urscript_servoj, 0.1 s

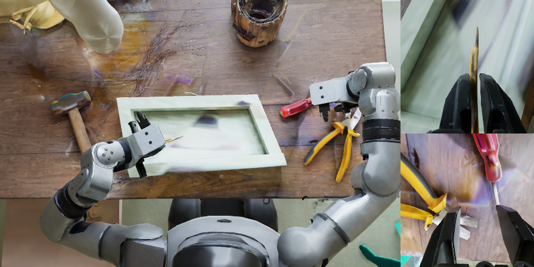R joints -76 -63 64 45 4 -10 86, 320 -269 77, -4 6 -100, 99 13 -3, 34. L joints -22 76 11 -44 -47 74 -55, 208 138 118, 23 -53 -82, -92 -40 0, 8. Camera 145 -1 858, 12 6 -99, 2 -100 -6
servoj([-1.3259, -1.0983, 1.1178, 0.7812, 0.0738, -0.1686, 1.5036]) # right
rq_move(148) # right
servoj([-0.3841, 1.3253, 0.1927, -0.7659, -0.8233, 1.2988, -0.9594]) # left
rq_move(230) # left

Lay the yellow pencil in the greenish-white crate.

servoj([-1.3764, -1.0562, 1.1805, 0.8361, 0.0464, -0.2187, 1.4744]) # right
rq_move(149) # right
servoj([-0.5218, 1.2643, 0.1000, -0.7888, -0.8827, 1.4010, -0.8870]) # left
rq_move(255) # left
